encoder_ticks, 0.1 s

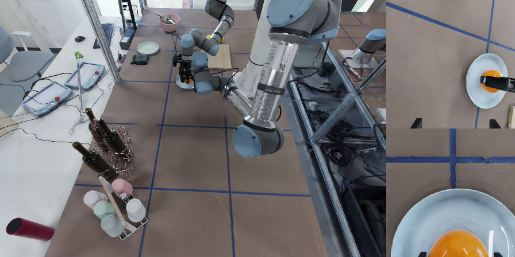R joints 30 -39 75 -86 109 68, 464 -17 30, 0 0 -100, -1 -100 0, 88. L joints -38 -105 -110 -125 -120 -86, 407 186 166, 8 -45 -89, 15 -88 45, 87. Camera 387 1126 1004, 2 -58 -81, -100 -4 0
2386,1604,2907,1068,3292,2827,88,1619,850,795,631,681,1070,87

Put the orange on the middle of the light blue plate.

2400,1607,2969,999,3301,2816,88,1619,850,795,631,681,1070,87
